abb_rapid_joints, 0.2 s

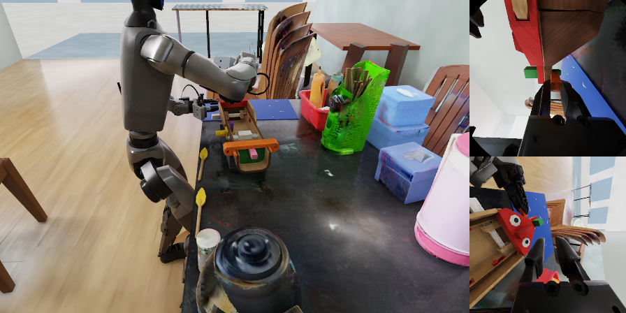R joints -66 -53 56 -10 -5 -15 38, 271 39 202, 11 83 -54, 37 47 80, 17. L joints 7 30 -36 -1 63 20 33, 244 119 77, 98 -21 -1, -1 -3 -100, 14. Camera -124 -886 519, 33 78 -54, 92 -39 0
T_ROB_R: MoveAbsJ [-66.0,-53.5,55.9,-10.1,-4.5,-15.2,38.5], vmax, fine, tool0;
T_ROB_R: g_MoveTo 17.3;
T_ROB_L: MoveAbsJ [6.7,30.5,-35.8,-1.3,62.7,20.4,33.3], vmax, fine, tool0;
T_ROB_L: g_MoveTo 13.5;

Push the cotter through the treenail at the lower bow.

T_ROB_R: g_MoveTo 17.8;
T_ROB_L: MoveAbsJ [5.4,30.1,-35.6,-0.6,62.5,20.3,33.1], vmax, fine, tool0;
T_ROB_L: g_MoveTo 0.0;
